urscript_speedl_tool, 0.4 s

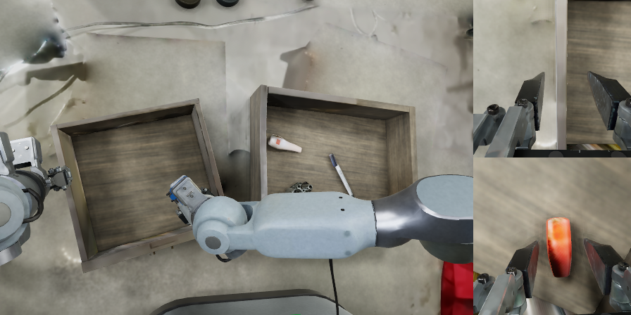R 56 844 -15, -12 98 13, 74 0 68, 44. L -219 695 38, -5 98 20, 97 0 26, 40. Camera 871, 21 97 12, 98 -21 0

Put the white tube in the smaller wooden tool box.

speedl(in_tool([0.024, 0.006, -0.177, 0.02, 0.06, -0.08]), a=5) # right
rq_move(142) # right
speedl(in_tool([0.000, 0.000, 0.000, 0.00, 0.00, 0.00]), a=5) # left
rq_move(156) # left
